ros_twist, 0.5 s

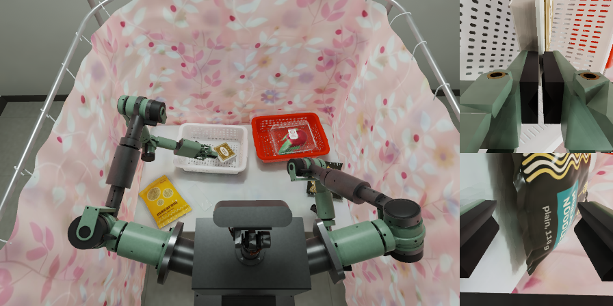R 293 -375 54, 81 -29 -51, 48 -18 86, 54. L 502 142 97, 10 -78 -61, 15 -59 79, 3. Camera -183 29 1303, 50 2 -87, 0 -100 -3

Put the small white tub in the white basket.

right_twist: {linear: {x: 0.000, y: 0.000, z: 0.000}, angular: {x: 0.00, y: 0.00, z: 0.00}}
right_gripper: {position: 0.057}
left_twist: {linear: {x: 0.002, y: -0.011, z: -0.064}, angular: {x: 0.22, y: 0.03, z: 0.00}}
left_gripper: {position: 0.026}
